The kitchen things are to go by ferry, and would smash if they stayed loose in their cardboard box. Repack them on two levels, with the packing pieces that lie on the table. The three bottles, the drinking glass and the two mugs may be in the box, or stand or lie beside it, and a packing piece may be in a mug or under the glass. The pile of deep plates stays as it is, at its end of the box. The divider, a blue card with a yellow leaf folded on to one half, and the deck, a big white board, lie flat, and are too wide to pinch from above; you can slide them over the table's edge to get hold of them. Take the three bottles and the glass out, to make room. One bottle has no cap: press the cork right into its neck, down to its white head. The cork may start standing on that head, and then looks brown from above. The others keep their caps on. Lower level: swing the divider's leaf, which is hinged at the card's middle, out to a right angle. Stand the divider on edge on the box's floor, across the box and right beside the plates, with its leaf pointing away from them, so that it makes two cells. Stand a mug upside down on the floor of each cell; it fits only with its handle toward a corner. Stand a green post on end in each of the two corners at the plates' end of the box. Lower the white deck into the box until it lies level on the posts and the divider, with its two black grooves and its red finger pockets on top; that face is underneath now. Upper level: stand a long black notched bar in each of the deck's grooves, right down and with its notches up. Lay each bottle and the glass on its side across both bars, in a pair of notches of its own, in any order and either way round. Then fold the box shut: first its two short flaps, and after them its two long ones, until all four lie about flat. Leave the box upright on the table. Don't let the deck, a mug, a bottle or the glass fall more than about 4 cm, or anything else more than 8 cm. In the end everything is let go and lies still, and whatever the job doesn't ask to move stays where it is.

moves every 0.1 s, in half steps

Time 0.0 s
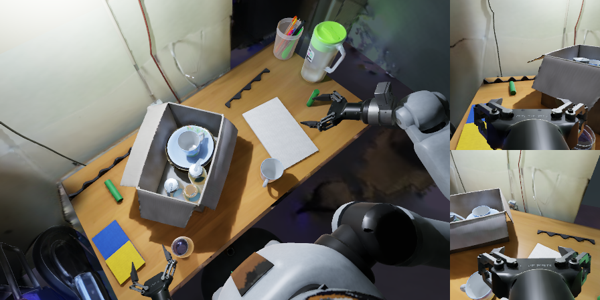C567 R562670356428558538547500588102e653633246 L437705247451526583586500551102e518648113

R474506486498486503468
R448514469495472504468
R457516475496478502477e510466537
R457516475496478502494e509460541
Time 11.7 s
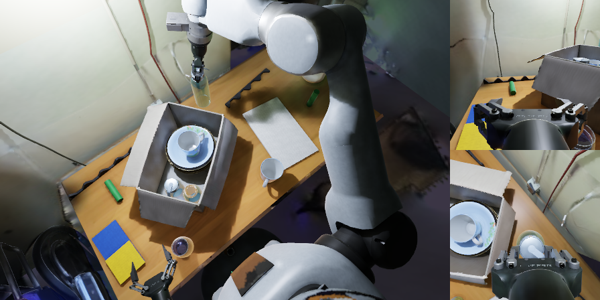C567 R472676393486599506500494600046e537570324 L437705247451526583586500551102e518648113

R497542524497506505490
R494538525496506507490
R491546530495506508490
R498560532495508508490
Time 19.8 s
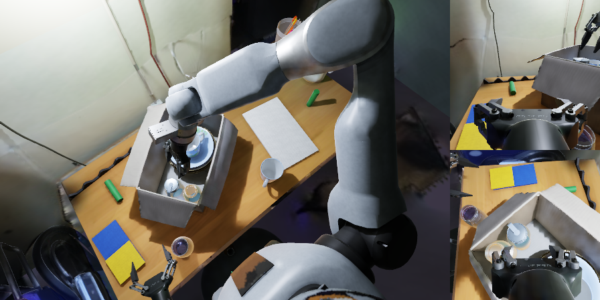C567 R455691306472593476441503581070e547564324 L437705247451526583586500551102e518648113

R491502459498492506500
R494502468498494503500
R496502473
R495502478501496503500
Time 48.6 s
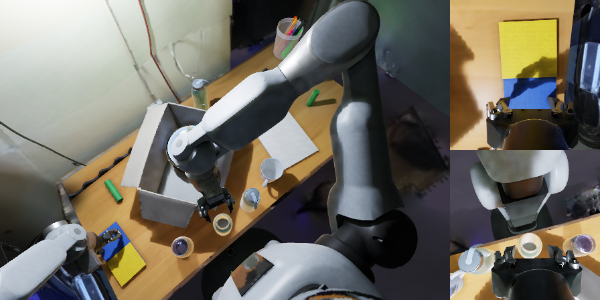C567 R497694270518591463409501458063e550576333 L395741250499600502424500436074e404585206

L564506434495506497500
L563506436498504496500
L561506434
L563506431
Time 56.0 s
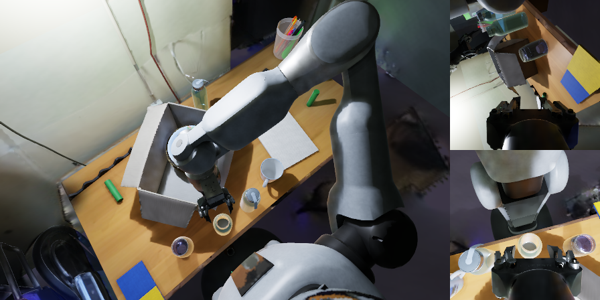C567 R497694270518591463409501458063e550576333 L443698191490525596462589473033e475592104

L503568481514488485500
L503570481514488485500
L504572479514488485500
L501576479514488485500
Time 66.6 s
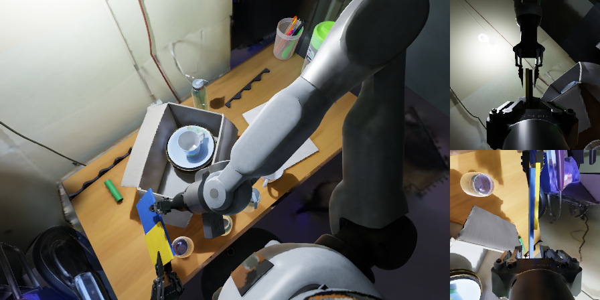C567 R447674274430572499432433470033e552562323 L456677247478479595567568530013e482637102

R491510504e481492488
R492508502e479488484
R491506504
R492506502
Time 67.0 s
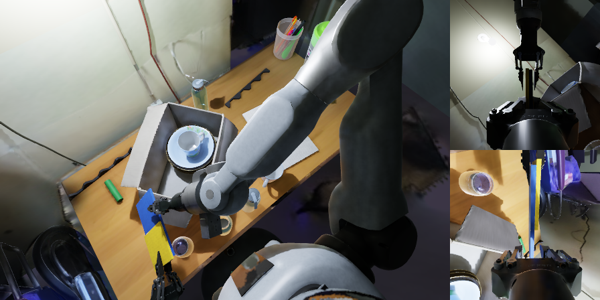C567 R446676275430572499432433470033e549561321 L456677247478479595567568530013e482637102

R494504501
hold
hold
hold
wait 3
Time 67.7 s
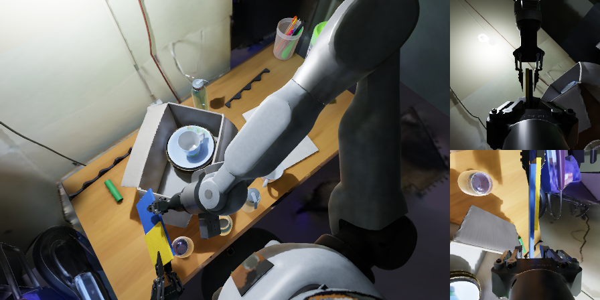C567 R445676275430572499432433470033e548561321 L456677247478479595567568530013e482637102

R500500500503500499468
R500500500503500499468
R500498500500500500480
R500498500500500500495
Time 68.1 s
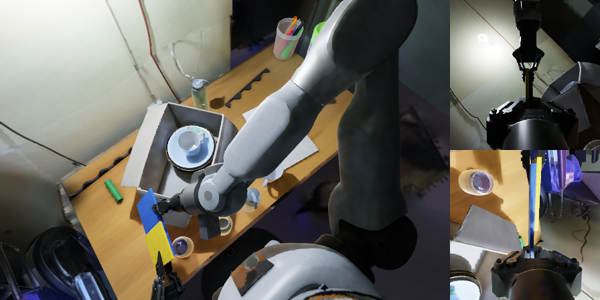C567 R445676275431572500432434469007e548561321 L457677247478480595567568530013e482637102

R500498500500500500495
R500498500500500500495
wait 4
L500500500500500500515
L500500500500500500515
L500500500500500500512
hold
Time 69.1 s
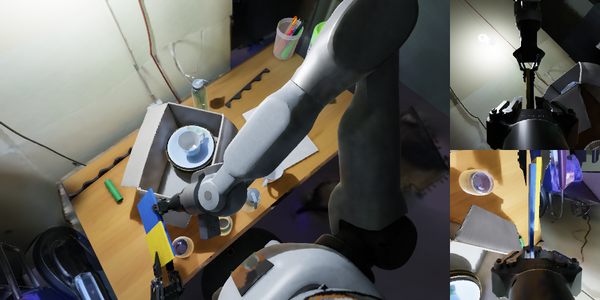C567 R446676275431572500431434469007e548561321 L456677247478479595567568530026e482637102

hold
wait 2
R490500520
R483500534
R480500542
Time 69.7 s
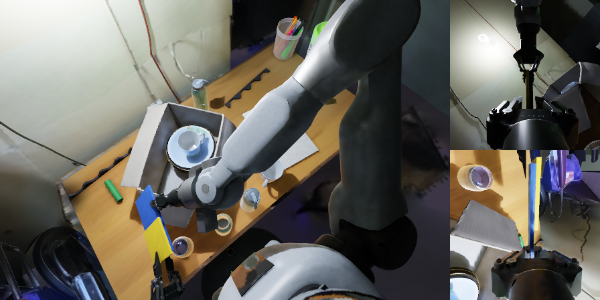C567 R443676278431572499432434469007e549561322 L456677247478479595567568530026e482637102

R489502524
R493502519
R493502519
R490502522
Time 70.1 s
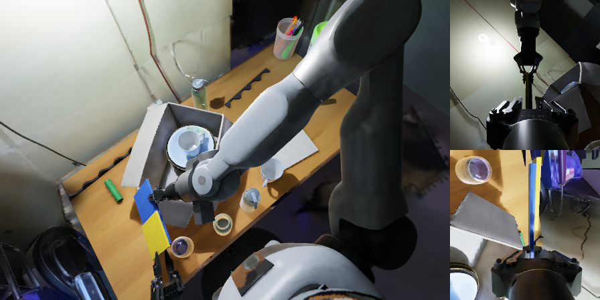C567 R442676282430572499432434469007e550561322 L456677247478479595567568530026e482637102

R491502518
R494502513
R495504511
R497504512
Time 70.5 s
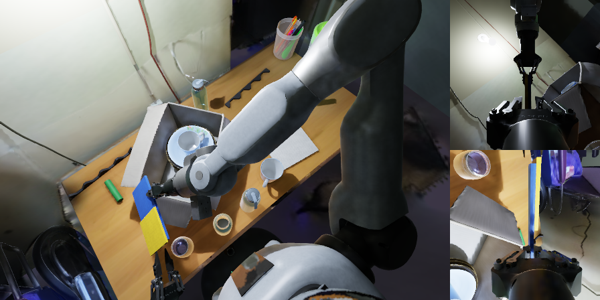C567 R440676285430572500432434469007e550561322 L456677247478479595567568530026e482637102

R497504512
R496504510
R498504506
R501504503
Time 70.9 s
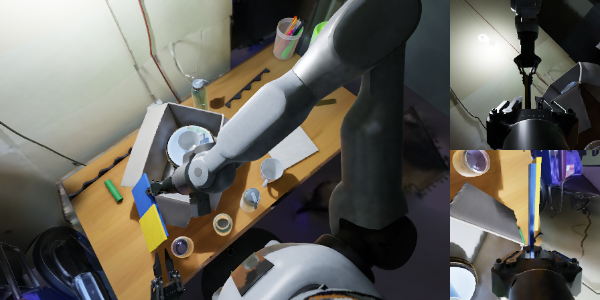C567 R439676286430572500432434469007e551561322 L456677247478479595567568530026e482637102

R502504501
R502504501
R502504501
hold
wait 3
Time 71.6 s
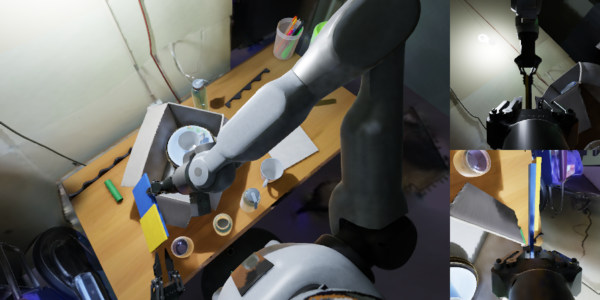C567 R440677286431572500432434469007e550561322 L456677247478479595567568530026e483637102

L497508498497486498474
L493516496494472494474
L499508497499480494484
L499506497498482496500e587506513
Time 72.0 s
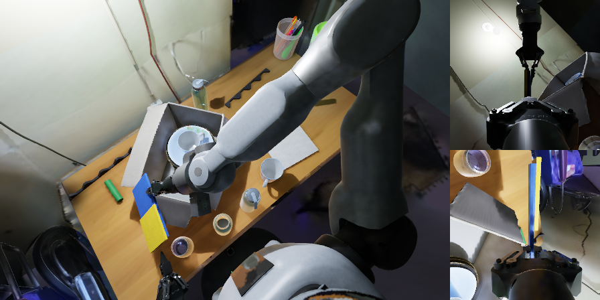C567 R440677286431572500432434469007e550561322 L456679247465483592564567537000e493639103

L493510496495476497500e612506522
L493512496496478495500
L495512497496480495500
L498512496494476494500e582500528
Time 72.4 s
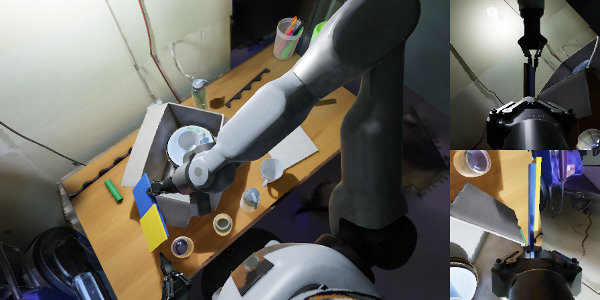C567 R440677286431572500432434469007e550561322 L454682246452487587560567543000e509640107

L498508496496476495500e578500531
L499506497498488496500
hold
hold
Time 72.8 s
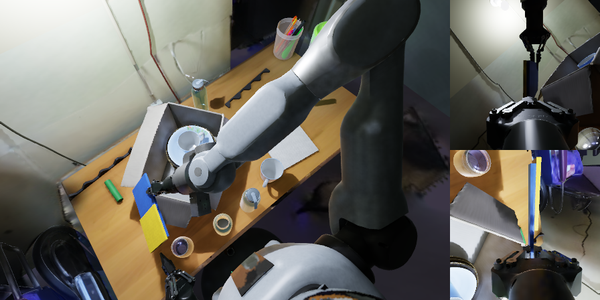C567 R440677286431572500432434469007e550561322 L454683246443490582557567548000e518640110

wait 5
R504500490
R507502481
R512500474
R511500471
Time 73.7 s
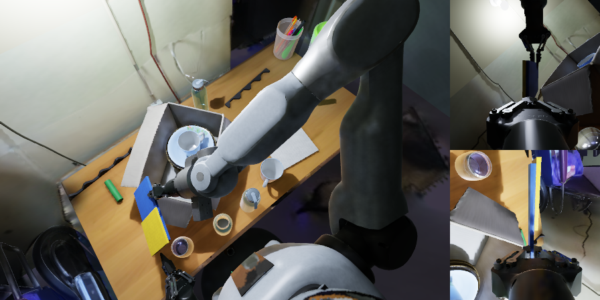C567 R441677284431572500431434470007e550561322 L454683246443490582557567548000e518640110

R506498483
R501498491
L492494497
L487488494
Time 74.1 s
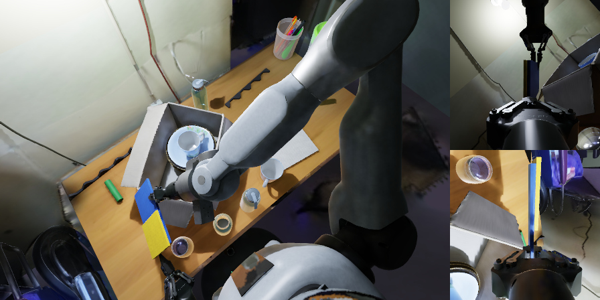C567 R442677282431572500431434470007e550561322 L454683246443490581557567548000e518639110

L487486494
L486486496
L467476510
L452468524
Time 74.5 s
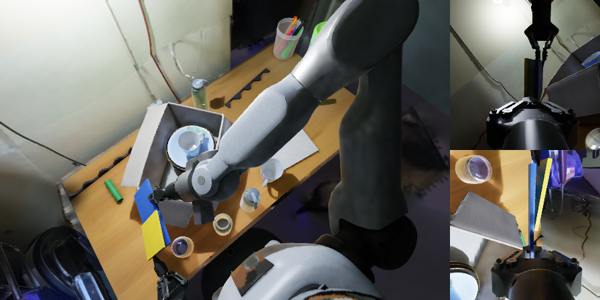C567 R442677282431572500431434470007e549561322 L450680245443491582558567547000e516638109

L464470520
L463470521
L451470528
L463468521
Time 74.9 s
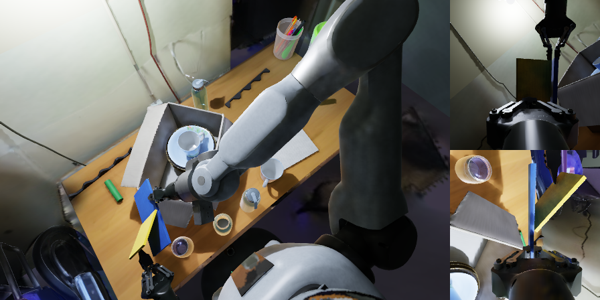C567 R442677282431572500432434470007e549561322 L440674250443491581557567548000e512645110

L469476523e473536504
L464484530e469546508
L466478531
L482486517
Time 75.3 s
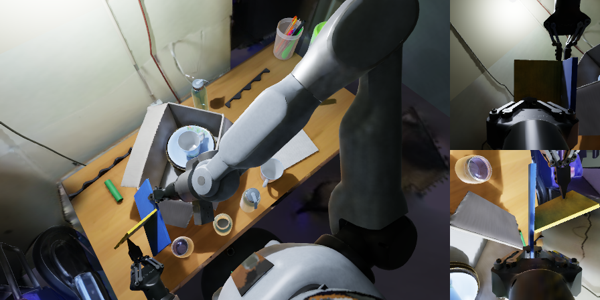C567 R442677282431572500432434469007e549561322 L434672255443491581557567548000e508652111

L486488515
L482492517
L482488517
L487490513
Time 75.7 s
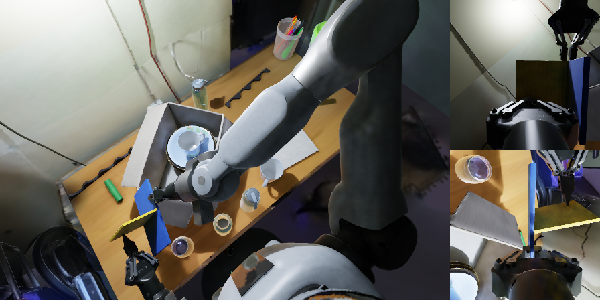C567 R442677282431572500432434469007e549561322 L430670258443490581557567548000e506657113

L489492510
L490494508
L492494509
L492496509
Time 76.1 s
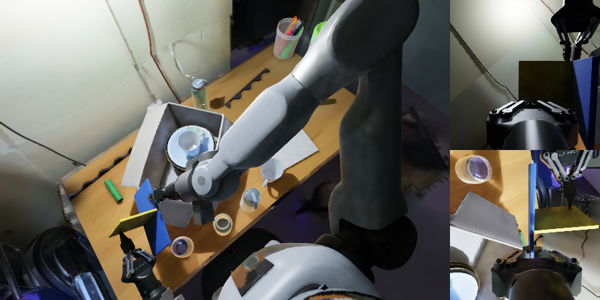C567 R442677282431572500432434469007e549561322 L428669260443490581557567548000e505659114

L492496509
L493496507
L495498504
hold
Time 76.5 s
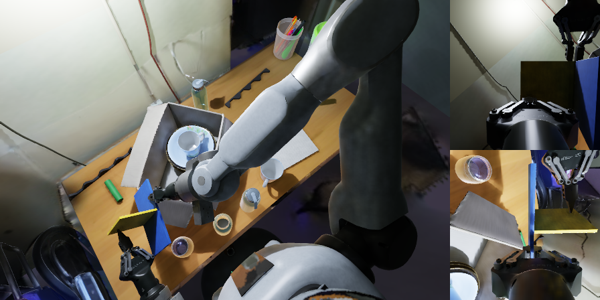C567 R442677282431572500432434469007e550561322 L427668261443490581557567548000e504660114

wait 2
R507486526506494494494 L508502477
R513470551512488489494 L517506451
R509456572516490489495 L520510439501500498500
R501468550512496496495 L512506463
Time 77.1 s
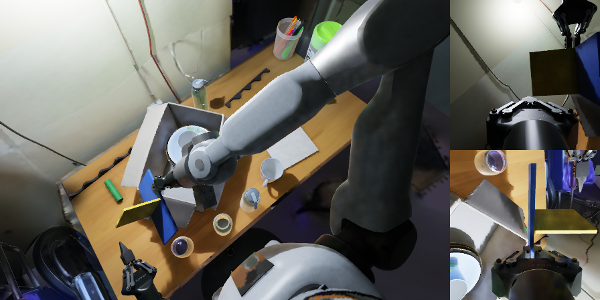C567 R444672290436577500430442459007e557555318 L430669252443489582557566549000e506649109

R497478541512492496495e522492495 L485504464
R505486541515484488495e519494496 L462500452499498502500
R499480547513486491495 L463504455e474456478
R495482544514482493495 L482504476e478474486
